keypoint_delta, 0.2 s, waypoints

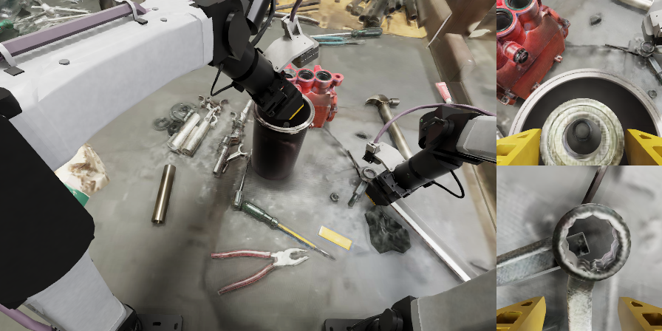R 337 522 264, -9 99 13, 85 1 53, 49. L 76 321 362, 60 74 29, 47 -5 -88, 54. Camera 546, 2 84 54, 100 -2 0

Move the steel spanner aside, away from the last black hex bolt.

R500500500497500497504500502 L494485491481498546519492474
